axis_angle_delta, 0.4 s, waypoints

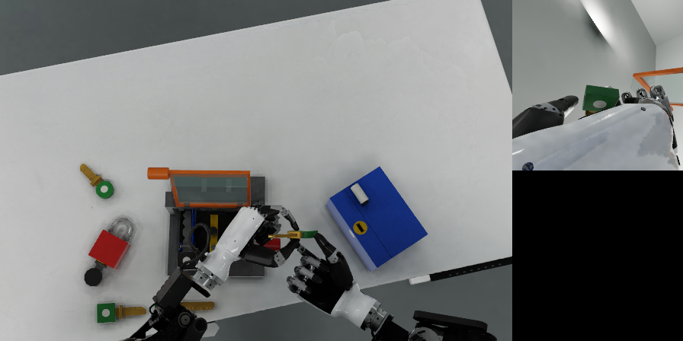R 310 -105 198, 85 17 50, 32 60 -73, 52, tips -18 110 203, -17 183 218, -32 110 174, -53 115 167, -72 125 156. L 320 -92 202, -27 -96 4, 95 -26 20, 11, tips 30 118 189, 33 166 199, 39 126 148, 60 131 142, 81 134 135. Camera 170 16 1276, 25 -6 -97, -24 -97 0

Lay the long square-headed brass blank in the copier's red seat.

right position: 0.4 0.1 0.3; rotation: -0.05 -0.98 0.18 0.4; gripper: 5.8; thumb: 0.0 0.1 0.0; index: 0.0 0.0 0.0
left position: 0.0 0.0 0.0; gripper: 0.0; thumb: 0.0 0.0 0.0
